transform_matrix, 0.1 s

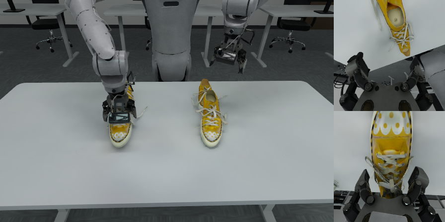R 496 -201 46, -5 0 -100, 10 -100 0, 112. L 369 224 201, -1 0 -100, -50 -86 0, 116. Camera 1121 -27 559, -80 1 -60, 1 100 1
right matrix: 0.994 0.099 -0.048 0.496 0.099 -0.995 -0.001 -0.201 -0.048 -0.004 -0.999 0.046; gripper: 0.112
left matrix: 0.864 -0.504 -0.007 0.369 -0.504 -0.864 0.003 0.224 -0.007 0.001 -1.000 0.201; gripper: 0.116

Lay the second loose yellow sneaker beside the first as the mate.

right matrix: 0.994 0.097 -0.048 0.495 0.097 -0.995 -0.002 -0.202 -0.048 -0.003 -0.999 0.077
left matrix: 0.864 -0.504 -0.007 0.369 -0.504 -0.864 0.004 0.224 -0.008 0.000 -1.000 0.201; gripper: 0.117
